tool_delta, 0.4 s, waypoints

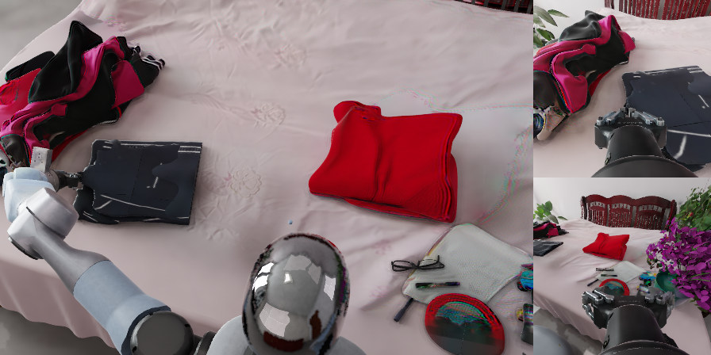R 548 1218 537, -6 55 83, 100 -2 8, 103. L -526 1446 1153, 14 72 68, 98 1 -21, 9. Camera 1490, 0 78 62, 100 0 0

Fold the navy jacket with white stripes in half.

L507501501500501501491
